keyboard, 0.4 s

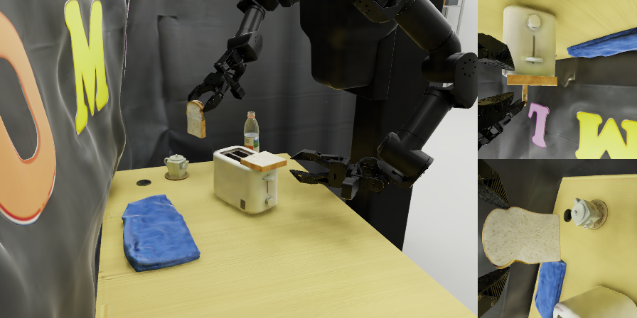R -165 352 1407, -60 64 -49, 63 0 -77, 89. L 163 446 1128, -90 0 43, 0 -100 0, 37. Camera 618, 0 36 93, 100 0 0

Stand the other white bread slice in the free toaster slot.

R> x2 L> a31 f3 w13 e1 x1
